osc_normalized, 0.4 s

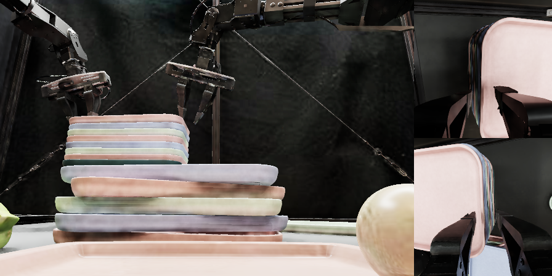R 261 59 232, 37 25 -90, -6 -95 -29, 24. L 283 301 223, 11 -29 -95, -3 -96 28, 24. Camera -310 15 36, 97 1 26, 0 -100 1

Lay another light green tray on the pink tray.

[-0.054, -0.293, -0.026, 0.008, -0.023, -0.102, 0.07, -0.018, -0.366, 0.192, 0.018, -0.049, -0.093, 0.07]
